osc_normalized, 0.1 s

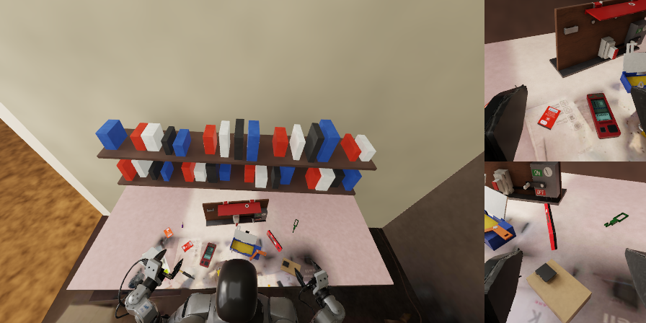R 172 -278 129, 88 38 -28, 39 -92 -2, 80. L 161 282 206, 90 -37 -24, -37 -93 2, 80. Camera -69 12 1021, 70 1 -72, 4 -100 3

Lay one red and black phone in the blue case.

[0.059, 0.044, -0.039, -0.019, 0.037, 0.040, -0.01, 0.000, 0.000, 0.000, 0.000, 0.000, 0.000, -1.00]
